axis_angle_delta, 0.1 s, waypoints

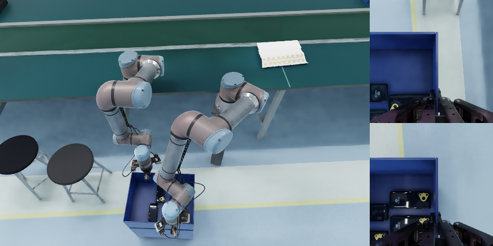R -679 -185 -303, 0 -1 -100, -97 -26 0, 6. L -442 68 -303, 0 -1 -100, 97 26 0, 6. Camera -937 -357 1144, 54 19 -82, 30 -95 -2

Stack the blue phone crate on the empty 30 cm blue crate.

right position: -0.4 0.0 -0.2; rotation: 0.96 0.23 0.16 0.6; gripper: 0.0
left position: -0.2 -0.1 -0.4; rotation: -0.39 0.92 0.11 0.2; gripper: 0.0
